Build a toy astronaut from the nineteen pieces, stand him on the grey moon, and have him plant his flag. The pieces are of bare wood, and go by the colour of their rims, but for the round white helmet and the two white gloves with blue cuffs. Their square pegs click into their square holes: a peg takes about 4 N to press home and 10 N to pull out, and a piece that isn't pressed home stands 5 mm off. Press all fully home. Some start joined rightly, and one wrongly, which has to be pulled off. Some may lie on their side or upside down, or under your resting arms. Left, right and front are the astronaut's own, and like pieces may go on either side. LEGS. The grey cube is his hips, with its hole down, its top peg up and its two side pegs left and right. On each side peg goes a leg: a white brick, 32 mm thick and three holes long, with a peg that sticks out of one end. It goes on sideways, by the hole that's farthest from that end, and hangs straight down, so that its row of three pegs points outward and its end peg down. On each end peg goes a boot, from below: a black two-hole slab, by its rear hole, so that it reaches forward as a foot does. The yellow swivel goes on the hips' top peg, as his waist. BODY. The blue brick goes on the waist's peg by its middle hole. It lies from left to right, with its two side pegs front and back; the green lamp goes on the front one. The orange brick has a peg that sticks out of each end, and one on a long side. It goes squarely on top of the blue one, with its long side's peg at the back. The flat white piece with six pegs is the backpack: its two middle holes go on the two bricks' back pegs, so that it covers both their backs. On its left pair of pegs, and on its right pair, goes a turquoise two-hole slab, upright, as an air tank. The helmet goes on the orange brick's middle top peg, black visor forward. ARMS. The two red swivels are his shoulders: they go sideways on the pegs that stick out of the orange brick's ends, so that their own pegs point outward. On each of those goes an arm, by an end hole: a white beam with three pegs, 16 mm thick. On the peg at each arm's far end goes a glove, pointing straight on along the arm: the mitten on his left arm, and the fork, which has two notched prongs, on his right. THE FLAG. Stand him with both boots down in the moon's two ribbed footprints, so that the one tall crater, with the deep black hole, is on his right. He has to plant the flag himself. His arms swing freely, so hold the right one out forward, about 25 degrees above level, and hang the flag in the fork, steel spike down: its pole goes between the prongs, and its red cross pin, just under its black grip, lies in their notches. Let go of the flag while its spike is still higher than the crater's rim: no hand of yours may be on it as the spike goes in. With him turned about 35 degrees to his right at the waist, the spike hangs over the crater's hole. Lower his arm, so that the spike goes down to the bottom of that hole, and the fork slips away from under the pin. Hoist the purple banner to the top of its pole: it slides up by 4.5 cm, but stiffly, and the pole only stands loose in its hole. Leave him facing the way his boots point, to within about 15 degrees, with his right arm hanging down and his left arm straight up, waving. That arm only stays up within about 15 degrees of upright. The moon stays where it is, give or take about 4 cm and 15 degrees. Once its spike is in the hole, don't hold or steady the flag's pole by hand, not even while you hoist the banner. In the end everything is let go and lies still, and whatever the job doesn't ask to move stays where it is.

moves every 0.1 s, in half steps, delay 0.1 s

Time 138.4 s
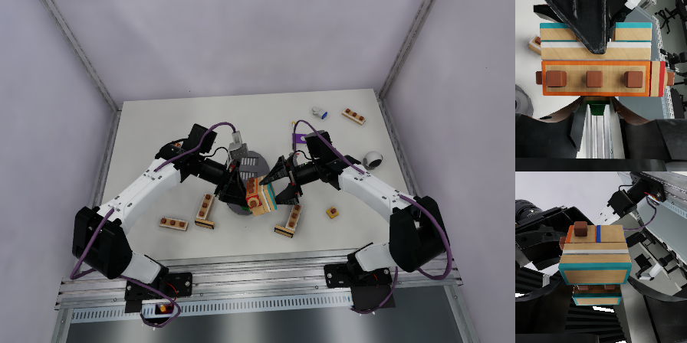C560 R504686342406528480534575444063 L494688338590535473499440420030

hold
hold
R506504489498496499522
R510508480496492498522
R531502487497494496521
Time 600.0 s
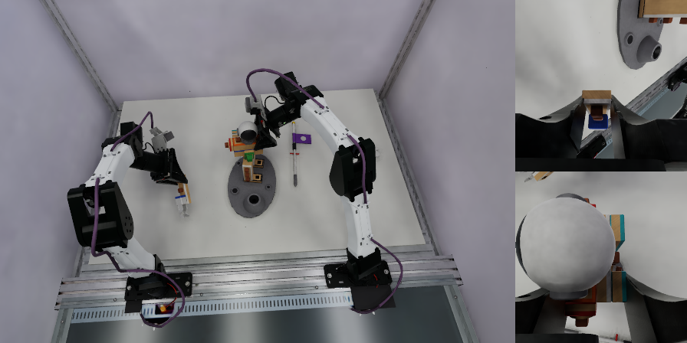C560 R496700398416553489489504599063 L439716370564574522577439482031

L542478540546544481490
L543478538548544482490
L543476538548544482490
L545474539549544480490
L545472539549542480490
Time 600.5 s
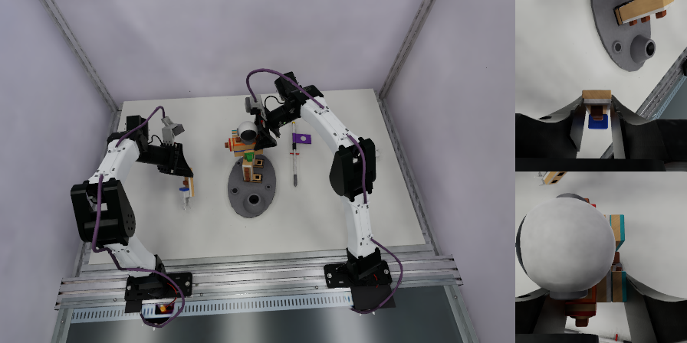C560 R496700398416553489489504599063 L445712376572566522567444450031

L546472537549542478490
L547472536551542479490
L549470536551542479490
L549468536551542479490
L550466535551540479490
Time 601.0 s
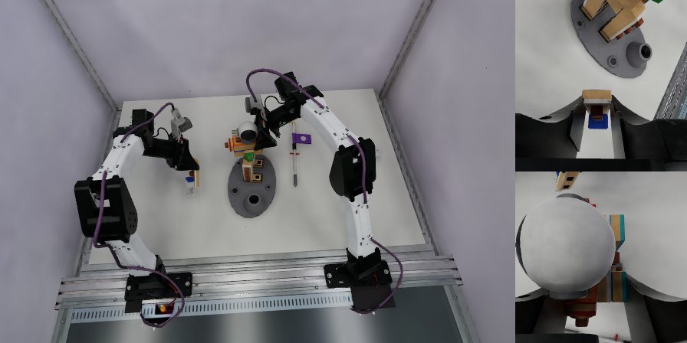C560 R496700398416553489489503599063 L451708381580556521550458424031

L549466532552540477490
L550464530552540477490
L550464530553540476490
L546466528548536477490
L543468522543532477490
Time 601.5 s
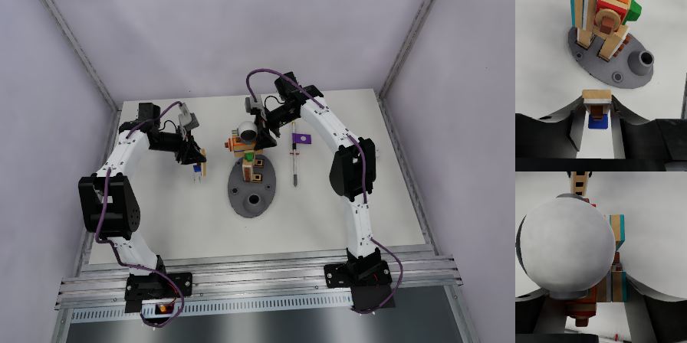C560 R496700398416553489489503599063 L458703386587546518531478407031

L536472518535526480490
L531474518531522480490
L532478521527516482490
L533480524522514484490
L527486521516512486490
